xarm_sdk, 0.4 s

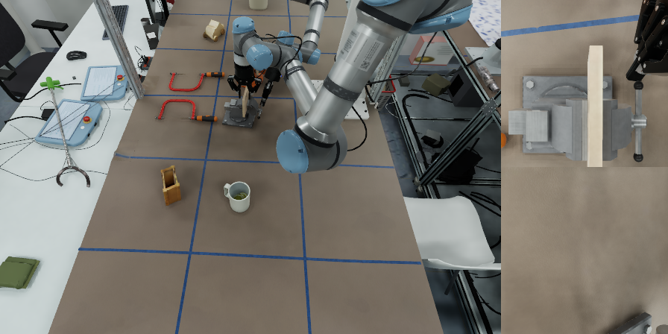R 364 86 48, 31 57 -76, 9 78 62, 0. L 442 174 170, 0 0 -100, -99 12 0, 39. Camera 378 1110 998, 3 -57 -82, -100 -4 0
right.set_servo_cartesian([363.6, 86.0, 48.3, 140.9, 11.1, 164.4])
right.set_gripper_position(0)
left.set_servo_cartesian([441.9, 173.6, 169.9, -179.9, 0.0, -97.2])
left.set_gripper_position(375)

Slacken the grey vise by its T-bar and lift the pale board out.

right.set_servo_cartesian([363.5, 89.8, 43.1, 141.0, 11.1, 164.5])
right.set_gripper_position(2)
left.set_servo_cartesian([442.0, 175.5, 164.3, -180.0, 0.2, -97.1])
left.set_gripper_position(372)
